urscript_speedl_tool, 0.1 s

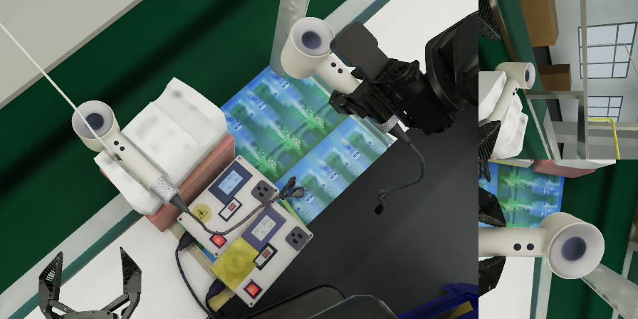R 190 820 383, -20 85 48, 68 -23 69, 39. L -242 831 112, -8 9 99, 100 2 8, 95. Camera 1142, 0 96 29, 100 0 0

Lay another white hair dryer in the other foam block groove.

speedl(in_tool([0.087, -0.016, 0.050, 0.00, 0.00, 0.00]), a=5) # right
rq_move(255) # right
speedl(in_tool([0.000, 0.000, 0.000, 0.00, 0.00, 0.00]), a=5) # left
rq_move(0) # left
